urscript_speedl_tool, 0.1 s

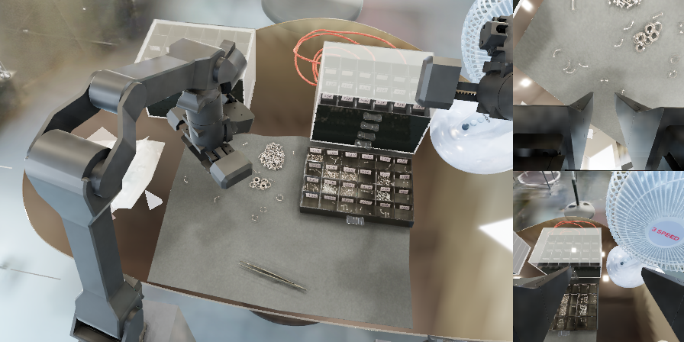R 306 426 430, 13 64 76, 99 0 -17, 85. L -84 652 450, -1 100 -3, 59 -2 -81, 25. Camera 702, 0 83 56, 100 0 0

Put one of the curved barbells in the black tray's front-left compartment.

speedl(in_tool([0.000, 0.000, 0.000, 0.00, 0.00, 0.00]), a=5) # right
rq_move(3) # right
speedl(in_tool([0.015, 0.002, 0.038, -0.02, -0.01, 0.02]), a=5) # left
rq_move(181) # left
